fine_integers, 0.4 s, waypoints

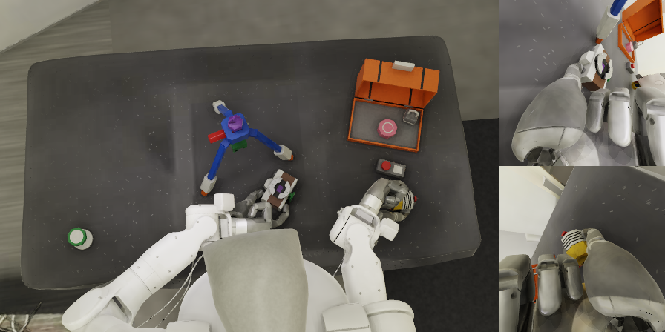R 317 -404 40, -7 -92 -38, -99 10 -7, 44, tips -52 -71 198, -48 -124 197, -23 -77 97, -4 -81 91, 15 -88 82. L 360 -59 27, 76 -56 -31, -59 -81 2, 59, tips -51 65 200, -50 137 199, -21 75 100, -1 76 94, 18 83 84. Camera 75 26 1538, 24 -2 -97, -10 -100 0
31716,-40372,4000,13684,-15972,10028,4416,-5182,-7072,19779,-4844,-12359,19695,-2311,-7748,9687,-357,-8056,9079,1541,-8762,8195,36015,-5949,2728,21704,-6889,15593,5922,-5091,6460,19999,-5028,13725,19950,-2053,7526,10047,-97,7600,9436,1817,8276,8442

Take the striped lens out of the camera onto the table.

31766,-40273,3328,13710,-15973,10020,3201,-5167,-7071,19781,-4845,-12363,19696,-2312,-7749,9686,-358,-8057,9078,1541,-8762,8194,36005,-5957,2715,21714,-6885,15588,4314,-5109,6414,20002,-4996,13648,19951,-2056,7531,10041,-100,7605,9430,1817,8276,8442
